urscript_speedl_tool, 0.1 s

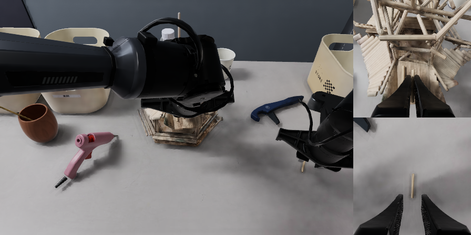R 287 411 289, 18 93 33, 88 0 -47, 25. L 19 330 361, -5 80 60, 100 0 8, 3. Camera 463, 1 71 71, 100 -1 0

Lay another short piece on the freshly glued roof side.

speedl(in_tool([0.000, 0.000, 0.000, 0.00, 0.00, 0.00]), a=5) # right
rq_move(188) # right
speedl(in_tool([-0.003, 0.001, 0.027, 0.07, -0.01, -0.06]), a=5) # left
rq_move(255) # left
